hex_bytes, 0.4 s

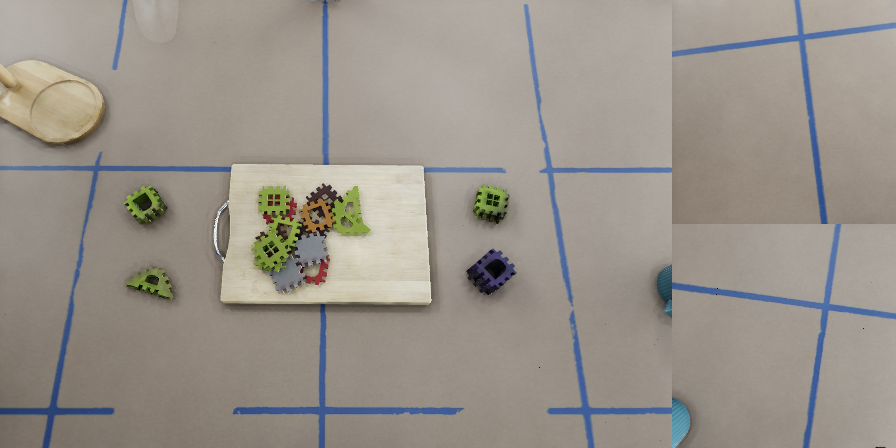R 755 610 281, 0 100 -3, 99 1 14, 88. L -858 586 211, -3 100 -4, 99 2 -14, 88. Camera 815, 1 94 35, 100 -1 0

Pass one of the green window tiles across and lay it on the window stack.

86A5C680080280081B000824A417F480080080000B
